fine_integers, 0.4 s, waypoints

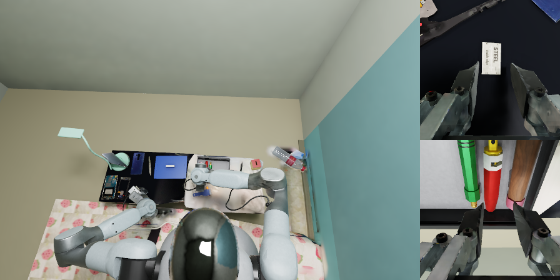R 483 55 79, 41 -1 -91, 3 100 0, 29. L 341 472 15, 45 47 -76, 79 -61 9, 31. Camera 73 -12 1376, 43 3 -90, 5 -100 -1
48271,5480,7932,429,27195,-86,2898,34086,47178,1506,-24539,-12477,-9573,3094

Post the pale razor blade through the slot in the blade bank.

48464,5178,8023,462,27190,-147,2898,34053,47265,623,-24559,-12462,-9556,3204
